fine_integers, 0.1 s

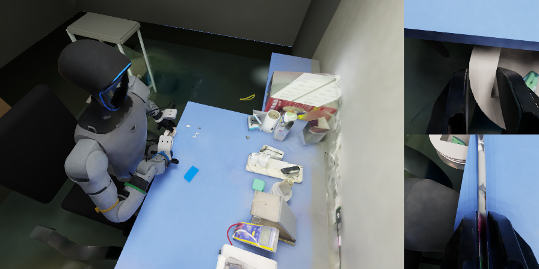R 85 100 14, -11 71 -69, 99 15 0, 8. L 38 254 -29, 58 7 -81, 14 -99 1, 20. Camera 341 -273 782, -16 54 -82, 96 29 1
8463,10037,1431,-15941,-18530,-6755,793,3821,25430,-2870,-29470,-2094,-9617,2021

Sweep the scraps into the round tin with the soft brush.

9592,10441,3326,-15818,-17969,-7327,0,3735,25447,-2941,-29468,-2146,-9562,0
